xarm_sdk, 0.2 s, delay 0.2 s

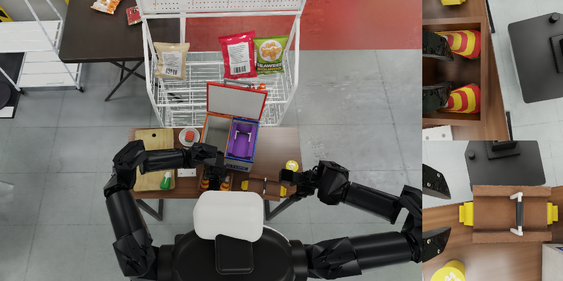R 280 -301 65, 4 17 -99, 98 -19 0, 47. L 346 24 43, 0 0 -100, 21 98 1, 35. Camera 9 43 1347, 38 0 -93, -3 -100 -1
right.set_servo_cartesian([280.4, -301.0, 65.4, 179.8, -9.9, 78.9])
right.set_gripper_position(425)
left.set_servo_cartesian([346.2, 24.5, 43.0, 179.7, 0.2, 168.1])
left.set_gripper_position(316)

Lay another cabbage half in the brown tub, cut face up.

right.set_servo_cartesian([280.1, -301.0, 65.1, 179.8, -9.9, 78.9])
right.set_gripper_position(431)
left.set_servo_cartesian([344.0, 24.2, 52.3, 179.8, -0.1, 167.8])
left.set_gripper_position(294)
